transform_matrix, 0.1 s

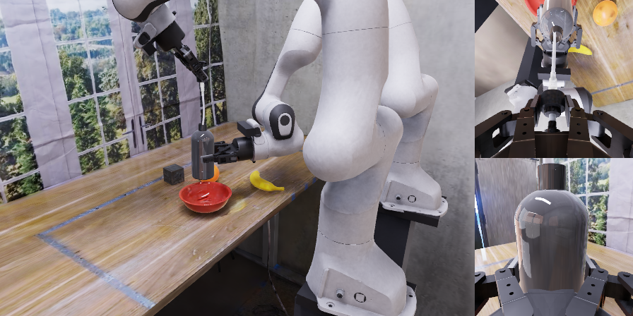R 501 104 171, 61 79 -4, 79 -61 0, 65. L 498 100 414, -39 -46 -80, 81 -59 -5, 28. Camera -187 913 569, 53 -77 -36, -82 -57 0
right matrix: 0.029 0.789 0.614 0.501 0.033 -0.614 0.788 0.104 0.999 -0.003 -0.044 0.171; gripper: 0.065
left matrix: 0.449 0.806 -0.386 0.498 0.660 -0.590 -0.464 0.100 -0.602 -0.046 -0.797 0.414; gripper: 0.028

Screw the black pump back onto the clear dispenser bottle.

right matrix: 0.029 0.789 0.613 0.501 0.033 -0.614 0.789 0.104 0.999 -0.002 -0.044 0.171; gripper: 0.025
left matrix: 0.474 0.797 -0.374 0.501 0.643 -0.604 -0.471 0.104 -0.601 -0.017 -0.799 0.370; gripper: 0.000
